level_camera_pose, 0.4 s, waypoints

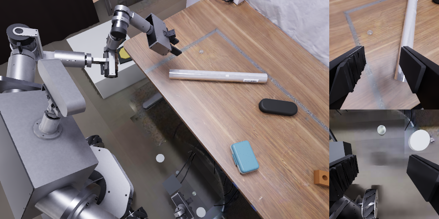R 120 1347 -20, 19 97 13, 55 0 -83, 72. L 50 752 606, 64 75 12, 18 0 -98, 50. Base. Camera 890, 0 92 38, 100 0 0
R530837245519597513555500417072 L513688401564575512518500402050 B500500500

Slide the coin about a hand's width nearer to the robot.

L541709419564576512519500402048
